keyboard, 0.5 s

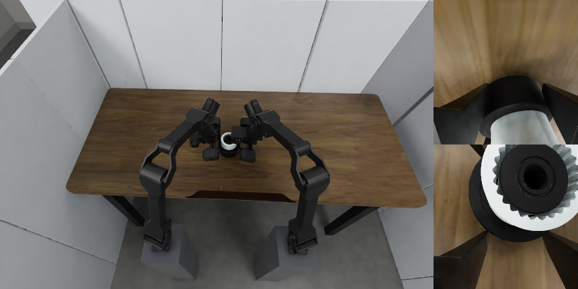R 86 835 552, -38 91 16, 6 -14 99, 60. L -8 833 556, 32 94 14, 4 -16 99, 58. Camera 865, -1 83 56, 100 2 0

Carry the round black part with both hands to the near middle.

R> f1 w1 L> f3 s1
